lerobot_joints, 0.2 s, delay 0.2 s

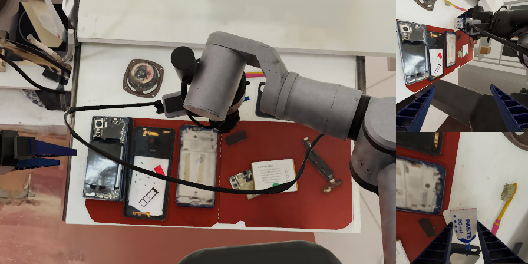R joints -78 -26 73 -72 -67 80 -120, 420 -55 21, 6 -1 -100, 99 8 6, 41. L joints -17 70 -10 -87 130 84 90, 315 227 193, 0 -87 -49, -1 -49 87, 94. Camera 154 19 1080, 20 -2 -98, -9 -100 0
{"right_j1.pos": -77.7, "right_j2.pos": -25.8, "right_j3.pos": 72.7, "right_j4.pos": -72.0, "right_j5.pos": -66.9, "right_j6.pos": 80.1, "right_j7.pos": -119.6, "right_grip.pos": 40, "left_j1.pos": -17.4, "left_j2.pos": 69.5, "left_j3.pos": -9.8, "left_j4.pos": -86.7, "left_j5.pos": 129.8, "left_j6.pos": 84.3, "left_j7.pos": 90.4, "left_grip.pos": 91}

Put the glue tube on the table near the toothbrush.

{"right_j1.pos": -77.4, "right_j2.pos": -25.4, "right_j3.pos": 72.9, "right_j4.pos": -71.4, "right_j5.pos": -66.7, "right_j6.pos": 79.7, "right_j7.pos": -119.8, "right_grip.pos": 23, "left_j1.pos": -17.4, "left_j2.pos": 69.5, "left_j3.pos": -9.8, "left_j4.pos": -86.7, "left_j5.pos": 129.8, "left_j6.pos": 84.3, "left_j7.pos": 90.4, "left_grip.pos": 91}
